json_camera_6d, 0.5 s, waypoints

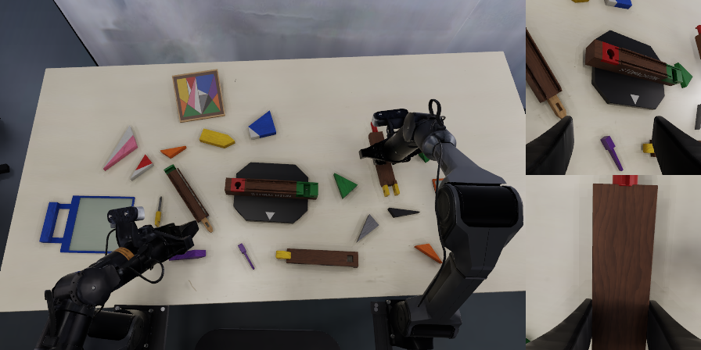R 312 -42 944, -4 25 97, 99 -10 7, 34. L -163 106 730, 47 -31 83, 84 -14 -53, 52. Camera 907, -1 -37 -93
{"right": {"position": [0.312, -0.042, 0.944], "rotation": [-0.117, -0.963, 0.243, 0.992, -0.104, 0.067], "gripper": 0.034}, "left": {"position": [-0.163, 0.106, 0.730], "rotation": [-0.281, -0.940, -0.191, 0.838, -0.143, -0.527], "gripper": 0.052}}

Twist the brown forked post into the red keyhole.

{"right": {"position": [0.109, -0.035, 0.857], "rotation": [-0.331, -0.940, 0.087, 0.853, -0.258, 0.454], "gripper": 0.000}, "left": {"position": [-0.187, 0.113, 0.753], "rotation": [-0.610, -0.792, -0.019, 0.677, -0.509, -0.532], "gripper": 0.038}}
